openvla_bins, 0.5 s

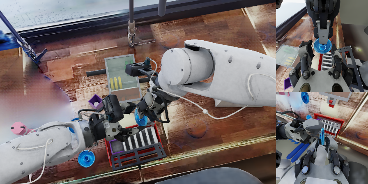R 18 66 709, -38 50 78, 84 -16 52, 23. L 2 78 726, 90 -24 36, 38 85 -36, 58. Camera 898, 0 -38 -92

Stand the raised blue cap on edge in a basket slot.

129 127 129 127 128 129 0 128 128 128 128 128 128 164
